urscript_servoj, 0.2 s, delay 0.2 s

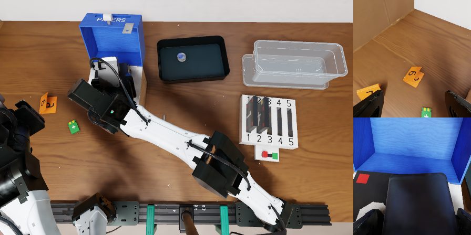R joints 62 138 125 -33 45 36, 398 220 173, 85 9 -52, 11 -99 1, 69. L joints 33 50 52 -34 -1 -1, 246 423 287, 70 51 -51, 59 -81 0, 56. Camera 62 33 786, 32 0 -95, 1 -100 0
servoj([1.0869, 2.4080, 2.1779, -0.5798, 0.7862, 0.6242]) # right
rq_move(61) # right
servoj([0.5779, 0.8676, 0.9062, -0.5903, -0.0105, -0.0188]) # left
rq_move(97) # left

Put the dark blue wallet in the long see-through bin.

servoj([1.0857, 2.3996, 2.1493, -0.5361, 0.7861, 0.6200]) # right
rq_move(95) # left
